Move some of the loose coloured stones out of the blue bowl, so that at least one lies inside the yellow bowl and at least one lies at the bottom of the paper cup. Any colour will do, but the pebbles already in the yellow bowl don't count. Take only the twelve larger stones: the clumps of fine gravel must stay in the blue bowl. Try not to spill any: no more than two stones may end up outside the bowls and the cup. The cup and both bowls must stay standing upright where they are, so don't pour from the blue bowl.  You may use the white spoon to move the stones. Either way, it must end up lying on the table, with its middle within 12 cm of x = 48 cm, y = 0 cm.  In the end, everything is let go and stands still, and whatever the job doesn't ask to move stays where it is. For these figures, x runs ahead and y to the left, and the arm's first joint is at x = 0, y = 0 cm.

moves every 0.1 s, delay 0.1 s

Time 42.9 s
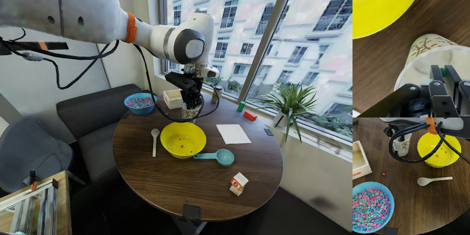C538 R518582362499600500439499579010e429503282

hold
hold
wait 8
R502500500500500499514
R501500500500500499506
R501500500499500500506
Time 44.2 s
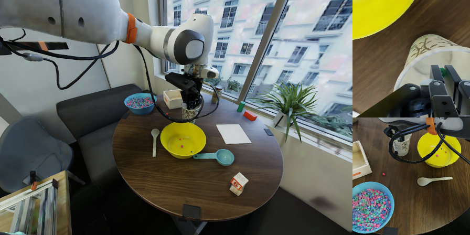C538 R518582362500600501439499579014e429503282

hold
hold
hold
hold
hold
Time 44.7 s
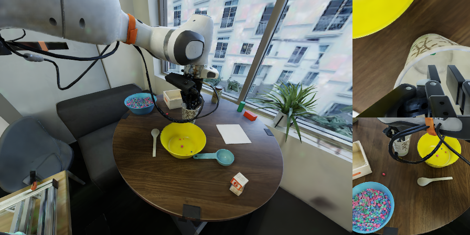C538 R519582362500600500439500579016e429503283

hold
hold
hold
R499486499
R500473499
